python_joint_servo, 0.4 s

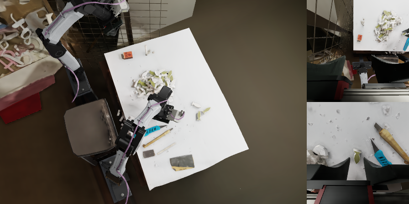R joints 35 124 90 -54 17 78, 342 -87 20, 20 -21 -96, -68 -73 2, 47. L joints 11 85 111 -88 6 11, 272 349 323, 48 -1 -88, -3 -100 0, 87. Camera 175 -382 1405, 12 26 -96, 92 -40 0
right.servo_j([0.611, 2.156, 1.575, -0.947, 0.291, 1.359])
right.gripper.move(0.047)
left.servo_j([0.190, 1.478, 1.933, -1.531, 0.106, 0.187])
left.gripper.move(0.087)

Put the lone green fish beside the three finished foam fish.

right.servo_j([0.604, 2.157, 1.578, -0.948, 0.292, 1.357])
right.gripper.move(0.043)
